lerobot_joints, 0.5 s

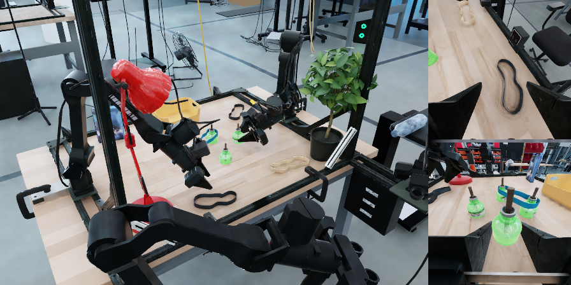R joints 31 101 11 57 42 22, -54 -148 47, 25 89 -39, 96 -27 2, 46. L joints -34 98 48 3 2 -11, -245 121 71, -41 -53 -74, -88 46 15, 79. Camera -1011 598 784, 71 -46 -53, -55 -83 -1
{"right_j1.pos": 31.2, "right_j2.pos": 100.8, "right_j3.pos": 11.5, "right_j4.pos": 57.2, "right_j5.pos": 41.7, "right_j6.pos": 21.9, "right_grip.pos": 58, "left_j1.pos": -34.3, "left_j2.pos": 98.1, "left_j3.pos": 47.6, "left_j4.pos": 3.1, "left_j5.pos": 1.9, "left_j6.pos": -11.2, "left_grip.pos": 99}

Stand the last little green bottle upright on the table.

{"right_j1.pos": 31.2, "right_j2.pos": 100.8, "right_j3.pos": 11.5, "right_j4.pos": 57.2, "right_j5.pos": 41.7, "right_j6.pos": 21.9, "right_grip.pos": 45, "left_j1.pos": -34.7, "left_j2.pos": 98.3, "left_j3.pos": 48.6, "left_j4.pos": 1.4, "left_j5.pos": 3.5, "left_j6.pos": -10.8, "left_grip.pos": 99}
